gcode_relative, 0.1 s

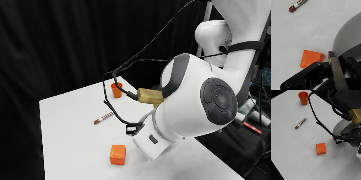R 538 86 142, 5 -57 -82, -89 35 -29, 5. Camera 705 357 554, -43 -71 -56, -85 53 -2

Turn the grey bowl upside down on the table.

G91 G1 X1.9 Y10.0 Z0.6 A-3.6 B0.2 C2.1 S0.0
